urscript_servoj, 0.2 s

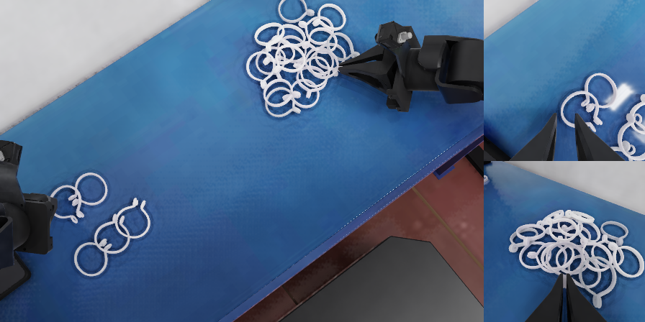R joints -5 34 28 -81 -28 20 10, 534 -197 32, 68 56 -47, 63 -78 -1, 3. L joints 39 -35 -48 53 51 -36 -45, 623 257 31, 25 -42 -87, -69 -71 15, 19. Torso joints 40. Base. Camera 328 143 885, 21 -15 -97, -59 -80 0
servoj([-0.0954, 0.5990, 0.4917, -1.4208, -0.4970, 0.3431, 0.1703]) # right
rq_move(247) # right
servoj([0.6739, -0.6086, -0.8321, 0.9309, 0.8835, -0.6306, -0.7913]) # left
rq_move(206) # left
set_torso([0.040])
set_base([0.000, 0.000, 0.0000])

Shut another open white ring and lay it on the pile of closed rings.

servoj([-0.0954, 0.6040, 0.4917, -1.4171, -0.4970, 0.3443, 0.1694]) # right
rq_move(255) # right
servoj([0.6776, -0.6086, -0.8321, 0.9255, 0.8817, -0.6306, -0.7913]) # left
rq_move(204) # left
set_base([0.000, 0.000, 0.0003])
